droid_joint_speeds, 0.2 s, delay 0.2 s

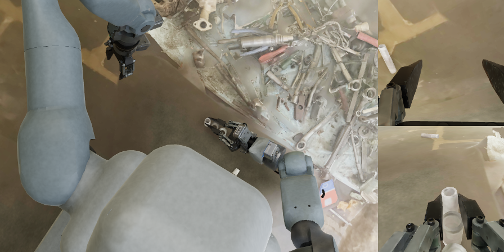R joints -47 76 -18 39 10 40 -54, 308 89 49, 0 96 -27, 100 0 1, 20. L joints -38 -53 139 -92 -119 39 -2, 283 398 152, -31 17 -94, -46 -89 0, 69. Camera 55 8 1467, 15 9 -99, 52 -85 0

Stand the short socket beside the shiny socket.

[-0.01, -0.01, 0.00, 0.02, -0.02, 0.02, 0.03, 0.65, 0.00, 0.00, 0.00, 0.00, 0.00, 0.00, 0.00, 0.31]
